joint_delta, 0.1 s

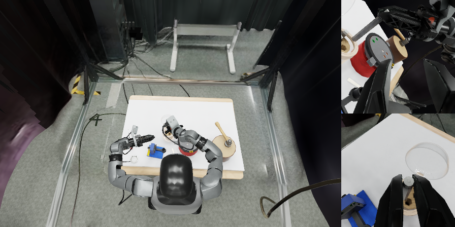R joints -63 -24 47 6 77 46 -29, 372 54 229, 63 54 -56, 64 -77 -2, 12. L joints -23 54 -3 15 -70 57 -60, 289 135 244, 34 -94 -8, -52 -26 82, 36. Camera -124 22 1224, 50 1 -87, 2 -100 0

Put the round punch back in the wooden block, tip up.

R516488506498481480523488 L500500500500500500500501
